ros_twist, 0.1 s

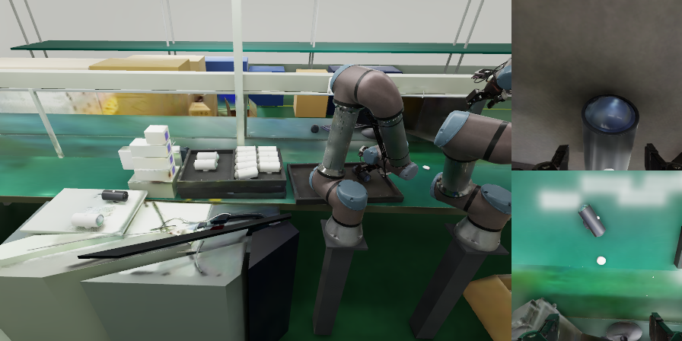R 373 -331 381, 50 -3 -87, -1 100 -5, 88. L 425 81 -4, 53 22 -82, -38 92 0, 74. Camera -861 599 796, 85 4 -53, 5 -100 0

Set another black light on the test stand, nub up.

right_twist: {linear: {x: 0.000, y: 0.000, z: 0.000}, angular: {x: 0.00, y: 0.00, z: 0.00}}
right_gripper: {position: 0.088}
left_twist: {linear: {x: 0.000, y: 0.000, z: 0.000}, angular: {x: -0.01, y: 0.01, z: -0.03}}
left_gripper: {position: 0.034}
